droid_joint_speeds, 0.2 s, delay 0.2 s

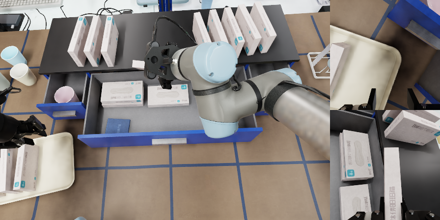R joints 108 -78 109 -162 -78 -65, 582 17 250, 52 41 -75, 85 -16 51, 21. L joints -55 -76 -128 -66 80 3, 391 423 163, 9 -14 -99, 51 -84 17, 44. Camera 177 -20 808, 41 4 -91, -2 -100 -5

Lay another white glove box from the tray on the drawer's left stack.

[-0.04, 0.05, 0.15, -0.22, 0.08, -0.11, 0.89, 0.09, -0.01, -0.02, 0.00, 0.08, 0.30, 0.50]
